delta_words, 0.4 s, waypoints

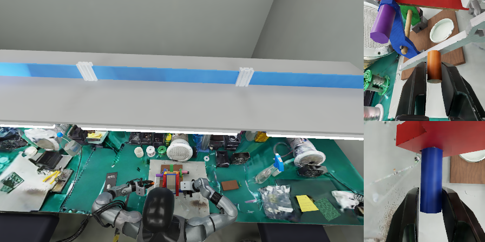R 46 998 259, -52 85 -2, -3 0 100, 19. L -176 1001 305, 86 38 33, 1 65 -76, 14. Camera 1090, 2 76 64, 100 -2 0

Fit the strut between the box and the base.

R right 0 tipaway 0 close 3 L right 5 up 2 tipaway 0 close 14
